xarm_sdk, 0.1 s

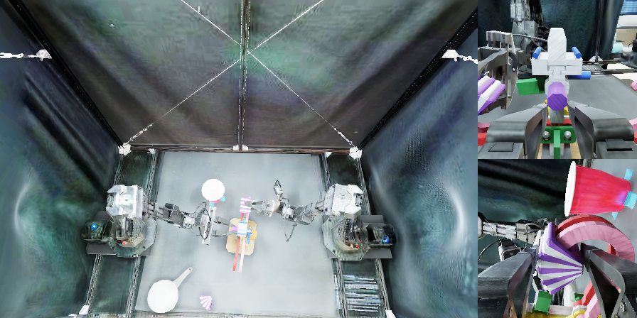R 106 -28 129, 22 97 2, 12 -1 -99, 43. L 0 28 132, -15 -99 -2, -99 15 0, 19. Camera -219 16 1240, 44 -1 -90, 1 -100 1
right.set_servo_cartesian([106.3, -27.6, 128.9, -89.0, -7.1, -13.0])
right.set_gripper_position(602)
left.set_servo_cartesian([0.2, 28.3, 132.5, -179.2, -88.6, -99.5])
left.set_gripper_position(264)

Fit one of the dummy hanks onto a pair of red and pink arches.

right.set_servo_cartesian([108.2, -27.6, 127.1, -89.6, -4.4, -13.0])
right.set_gripper_position(0)
left.set_servo_cartesian([0.3, 28.3, 132.5, -179.1, -88.6, -99.4])
left.set_gripper_position(117)
